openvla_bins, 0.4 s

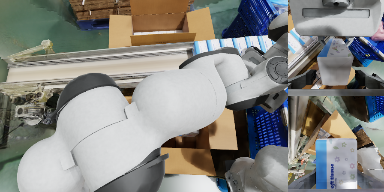R 428 -43 775, -55 74 39, 70 66 -27, 49. L 379 -14 716, 21 17 96, 70 66 -26, 78. Camera 906, -3 -35 -94

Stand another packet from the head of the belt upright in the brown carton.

128 128 128 128 128 128 145 134 126 139 128 128 128 132
